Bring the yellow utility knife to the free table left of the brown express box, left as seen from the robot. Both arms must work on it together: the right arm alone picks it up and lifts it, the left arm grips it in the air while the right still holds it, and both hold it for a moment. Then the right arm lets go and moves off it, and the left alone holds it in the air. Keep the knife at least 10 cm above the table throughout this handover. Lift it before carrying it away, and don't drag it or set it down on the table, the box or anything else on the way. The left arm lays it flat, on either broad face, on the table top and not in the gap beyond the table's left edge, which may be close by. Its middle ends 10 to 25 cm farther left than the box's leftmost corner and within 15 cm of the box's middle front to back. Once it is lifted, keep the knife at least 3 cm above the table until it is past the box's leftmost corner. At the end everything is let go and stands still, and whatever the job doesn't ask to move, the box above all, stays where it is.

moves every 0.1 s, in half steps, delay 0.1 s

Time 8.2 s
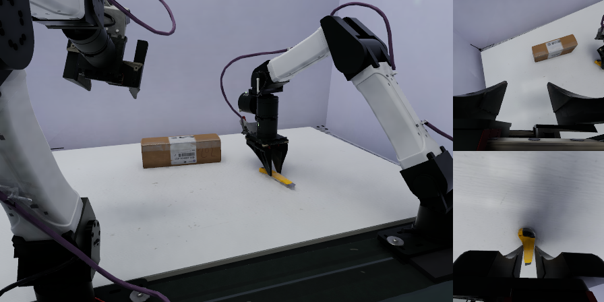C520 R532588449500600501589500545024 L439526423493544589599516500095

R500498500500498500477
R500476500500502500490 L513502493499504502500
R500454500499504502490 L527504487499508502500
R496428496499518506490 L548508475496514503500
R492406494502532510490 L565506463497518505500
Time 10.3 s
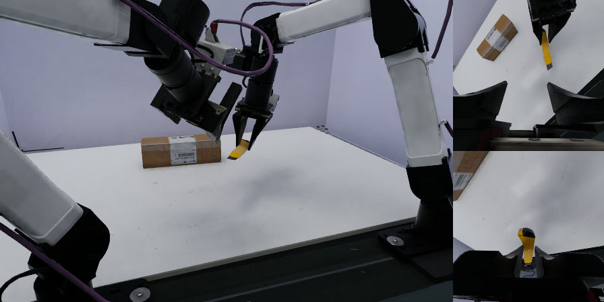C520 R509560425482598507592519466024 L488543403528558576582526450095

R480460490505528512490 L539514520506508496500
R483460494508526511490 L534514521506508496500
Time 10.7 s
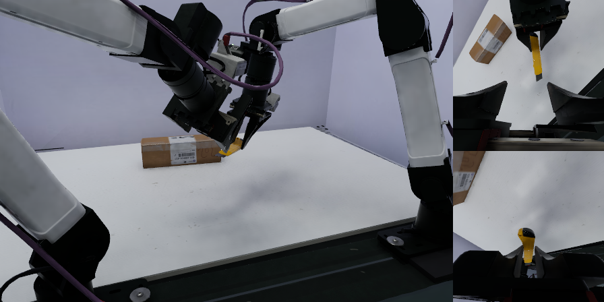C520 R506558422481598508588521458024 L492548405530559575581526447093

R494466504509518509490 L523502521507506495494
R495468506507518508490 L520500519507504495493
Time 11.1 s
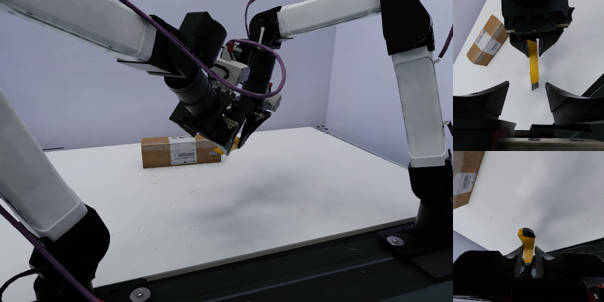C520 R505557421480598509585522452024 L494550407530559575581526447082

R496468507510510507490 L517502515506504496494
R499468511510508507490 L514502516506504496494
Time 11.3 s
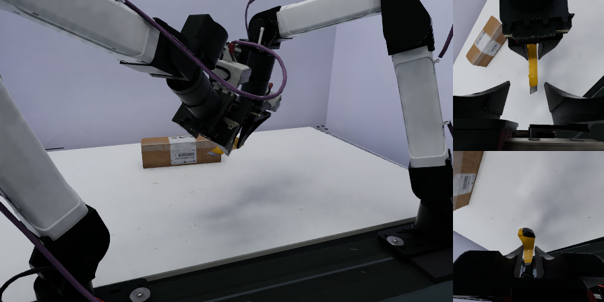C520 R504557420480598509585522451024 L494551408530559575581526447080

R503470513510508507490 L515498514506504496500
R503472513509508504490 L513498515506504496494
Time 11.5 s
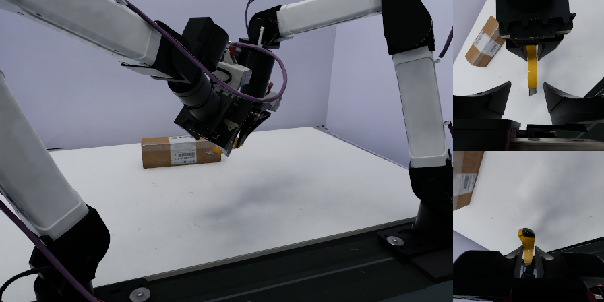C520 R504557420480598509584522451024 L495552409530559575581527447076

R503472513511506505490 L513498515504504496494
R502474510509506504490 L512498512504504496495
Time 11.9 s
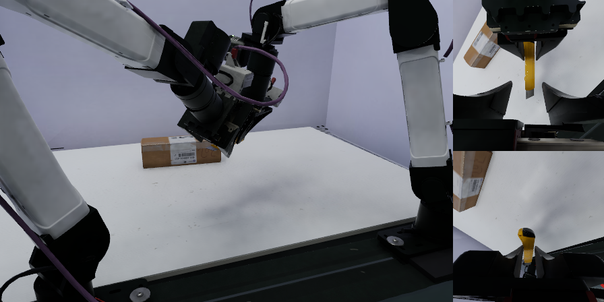C520 R505553421478597514582526450024 L495553409530559575580526447070

R498502504 L509490509506504496500
R498506504 L508490506504504496500
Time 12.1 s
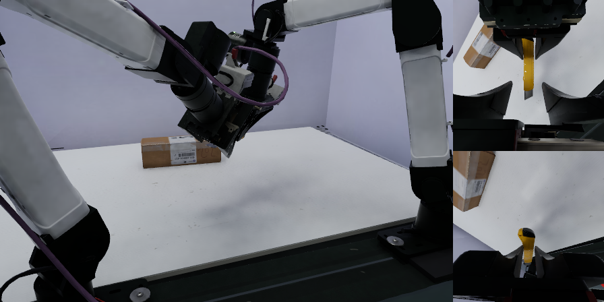C520 R505553421478596514582526449024 L496553409531558575580527447070

R498504504 L508492506504504496500
R499504502 L506492505
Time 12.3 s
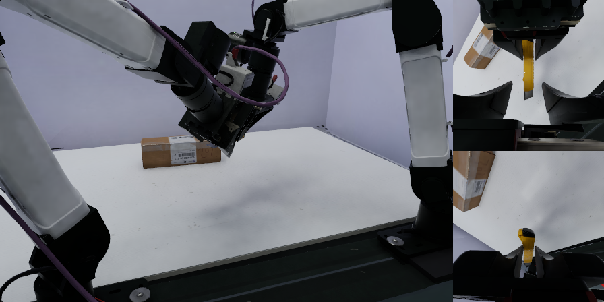C520 R505553421478596514582526449024 L496553410532558575580526446070

R497504501 L504494504
R498504499 L501496503
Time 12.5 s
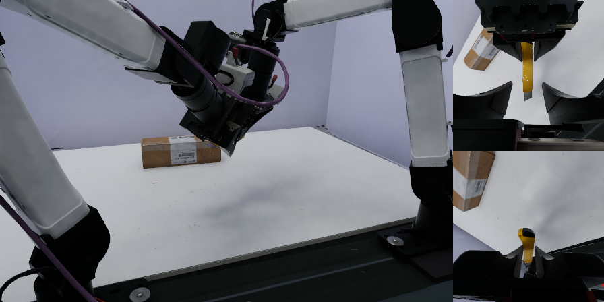C520 R505553421478596514582526449024 L497552410533557575580526445070

R498504499
R498504499
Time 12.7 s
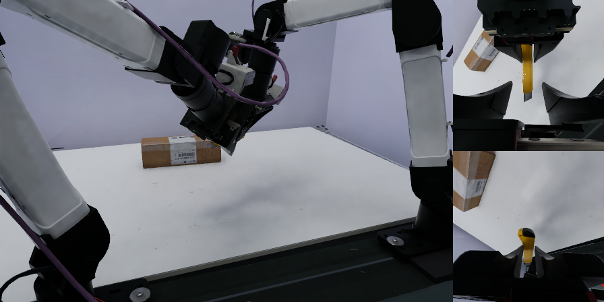C520 R505553421478596514582526449024 L497552410533556576580526445070

R498504499
R498504499
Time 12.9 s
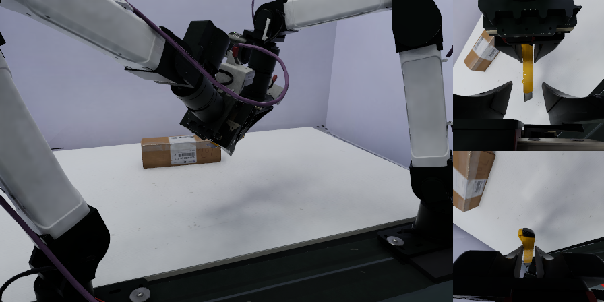C520 R505553421478596514582526449024 L497552410533556576580526445070

R498504499
R498504499 L499496497500496500495
L503492495502494501495
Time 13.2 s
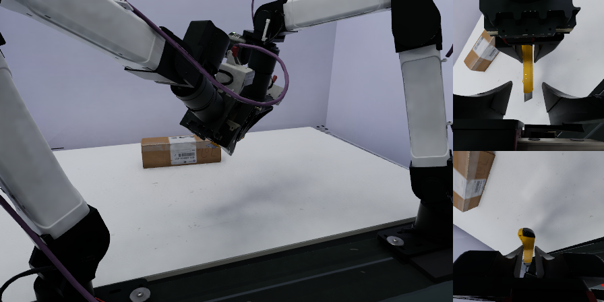C520 R505553421478597514582526449024 L497552410533556576580526445069

L503490495502492501491
L501488494502492501494
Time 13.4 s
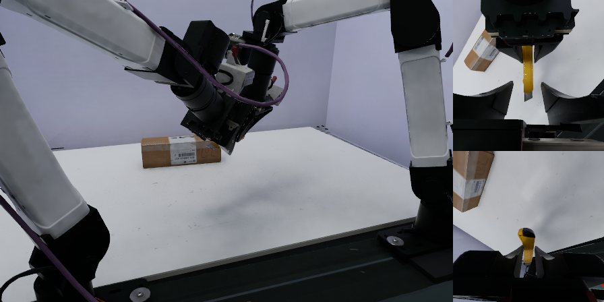C520 R505553421478597514582526449024 L497552410533556576580527446064

L501490494500492500500
L497490496500492500500
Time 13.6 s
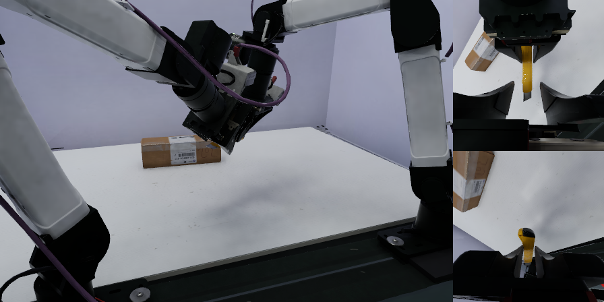C520 R505553421478597514582526449024 L497552410532556576580527446060

L499490497500494500500
L500490496
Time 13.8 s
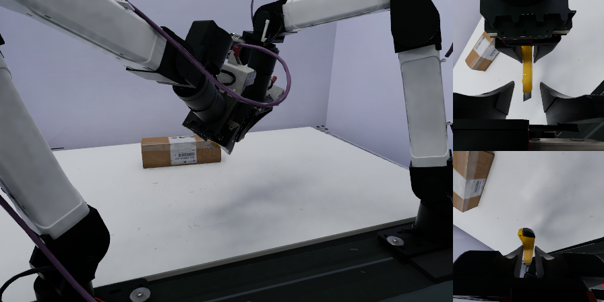C520 R505553421478597514582526449024 L497552410532556577580527447060

L500490496500496500460
L499490497500496500460
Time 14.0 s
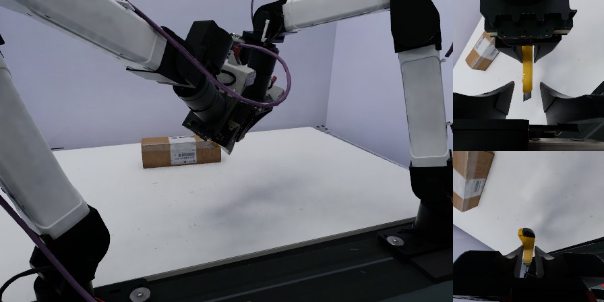C520 R504553421478597513582526449024 L497552409531556576580527447048

L500488500501496498460
L499486502501498498476
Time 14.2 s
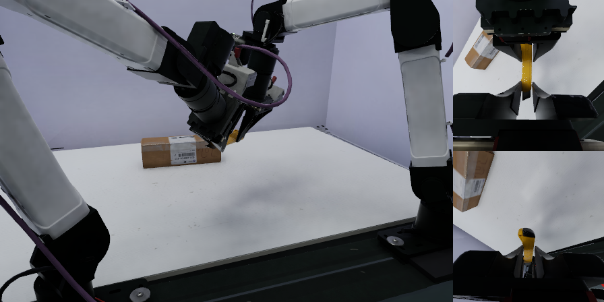C520 R504553421478597513582526449024 L497552409530557576581527447023

L501486503502498496477
L501488503502498496477
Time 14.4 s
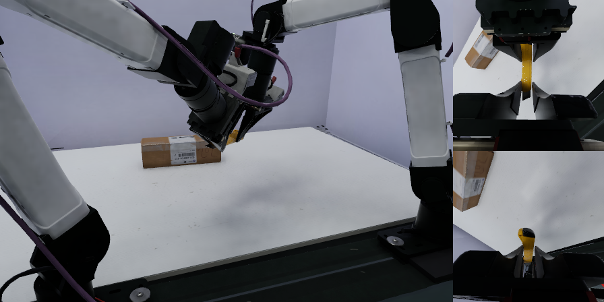C520 R504553421477597513582526449024 L497552409530558576581527447023

L503488504
L502488505
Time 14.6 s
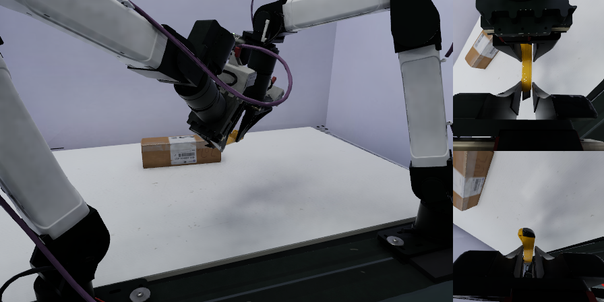C520 R504553421477597513582526449024 L497552409530558576581527447023

L502490505
L502490505
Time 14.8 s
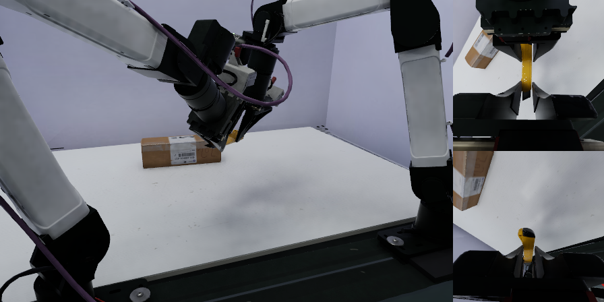C520 R504553421477597512582526449024 L497552409530558576581527447023

R503500504 L504490504
R503500504 L504490504
L504490504
L503490504
L504490504
L504490504
L504490504
L504490504
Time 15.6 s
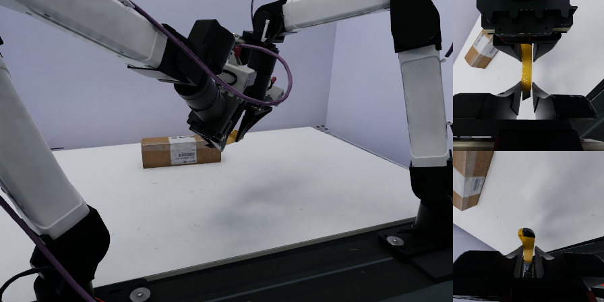C520 R504553421477596513582526450024 L497552409530558576581527448023

L504490504
L504492504
L504492504
L505492503
L504492502
L504492502
L503492504
L503494504
L503494504
L504494502
L504494502
L504494502
L503494504
L503494504
R501502503503500499532 L503494504
R501502503503500499532 L504494502
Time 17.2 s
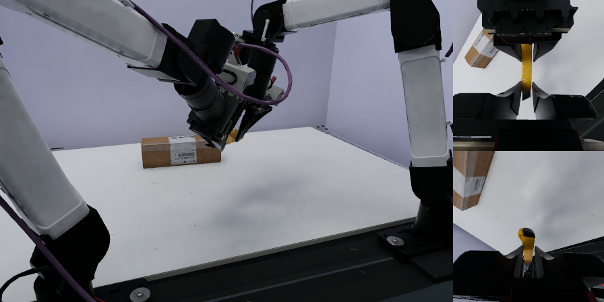C520 R504553421477596513582526450026 L497552409530557576581527448023

R502502501501500498529 L504496502
R495498488494498504500 L493526492493502510490
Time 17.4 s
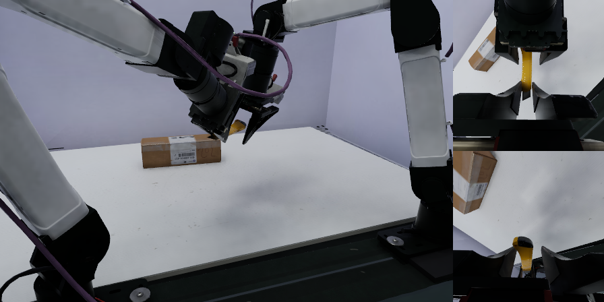C520 R505554423480596518582526450054 L499543412534548581584524451023

R491498482491496504500 L484564483482502518490
R491498482491496504500 L483570480479502521490
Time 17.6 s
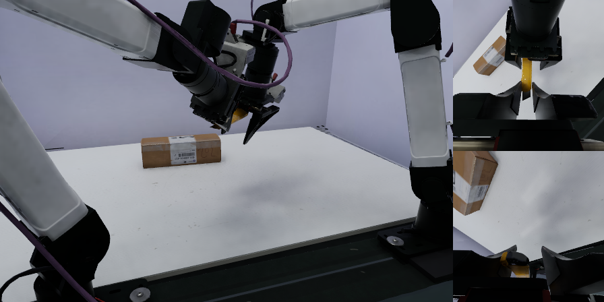C520 R505554423480596518582526450054 L499542412534547582584524451023

R492498485491496504500 L483568480481502520490
R503478486493498505509 L484556479483502516490
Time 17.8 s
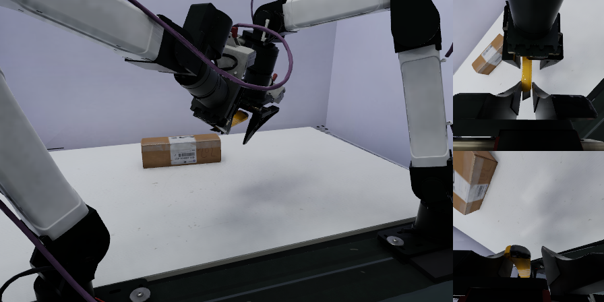C520 R505553423479596516582526450054 L499546412533551580583525450023

R515456487494498504509 L486540484489502513490
R528446489497500501513 L460528487492500507490
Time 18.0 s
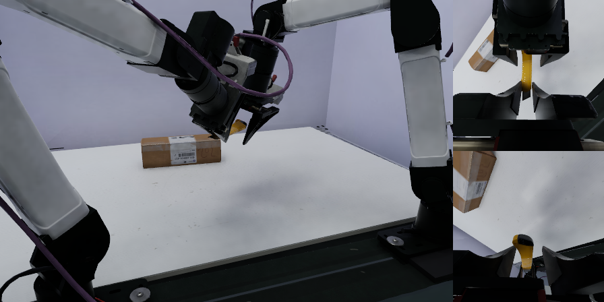C520 R505553422479597514582526450063 L498549410531555578582526449023

R539438493499500502508 L436518489497498501490
R544440497502500501505 L424512491499496497490
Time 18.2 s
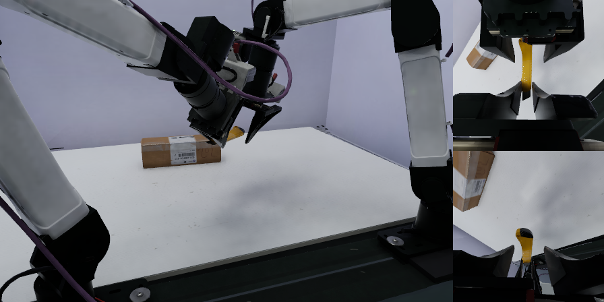C520 R506550421478597513582525449070 L494553409529558576582526448023

R548448502502500501508 L418498499502494492490
R547456503502498501508 L426488510504496488490
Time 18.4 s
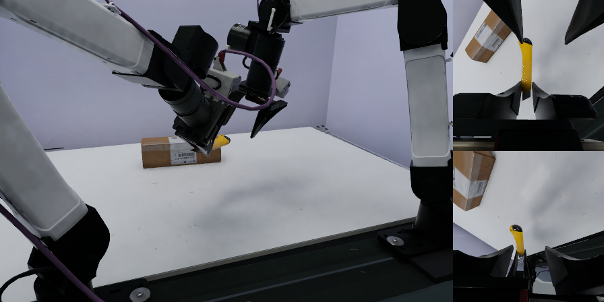C520 R509547421478597514582526449073 L486554408526559577584526452023

R546464503502498501505 L432494515502496487490
R546470503500496500508 L430502514502498487490
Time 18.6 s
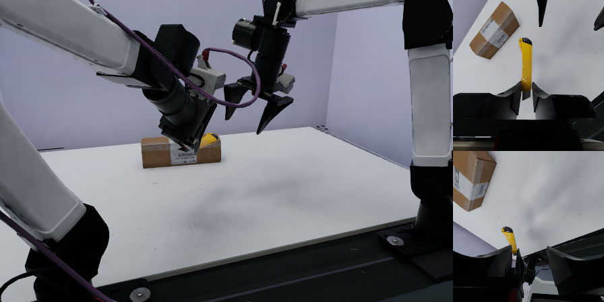C520 R511545422478596514581526448077 L479555410524558577586524455023

R545474500500496500508 L432502515503500486490
R546482498499496497505 L437498518503500486490
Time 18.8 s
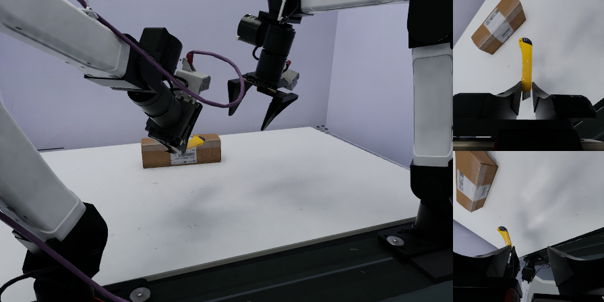C520 R513543422477596514581527449084 L472557410523560576588521457023

R544486497499496497508 L437492524507500486490
R545492495499496497508 L439490528507502486490
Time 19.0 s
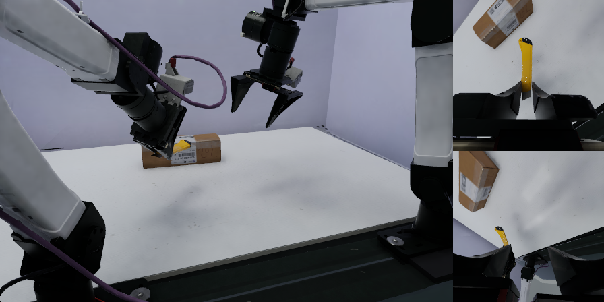C520 R515542423477596515581528449087 L465558411522561576590518460023

R545496495499496497505 L442494527507502486490
R542496496 L438498530506502487490
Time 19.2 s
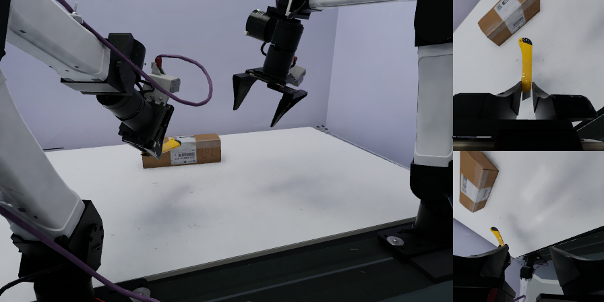C520 R517542423477596515581528449092 L458559412521561577592515463023

R539494497 L439498532506502487490
R536496495 L441494533509502487490
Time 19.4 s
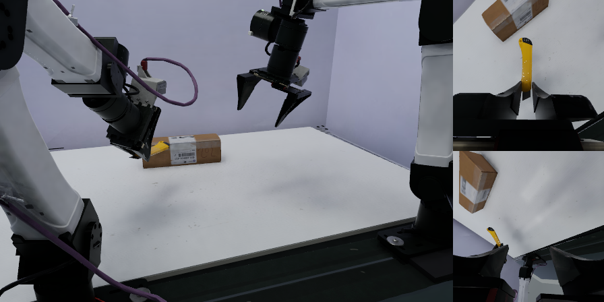C520 R519541423476596515581528449092 L452561413521562576593512465023

R536498495 L437488538511502487490
R534498495 L434478543514502489490
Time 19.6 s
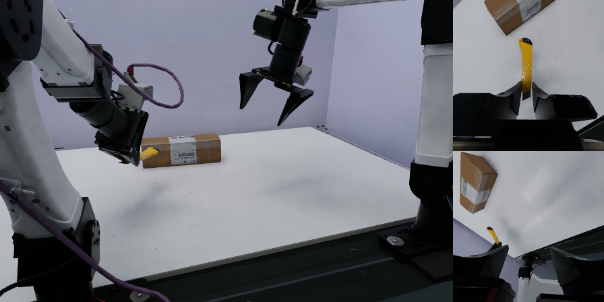C520 R520541424476596515581528449092 L446565413520564575594508468023

R533498496 L434470548516504490490
R533498496 L429464554518502491490
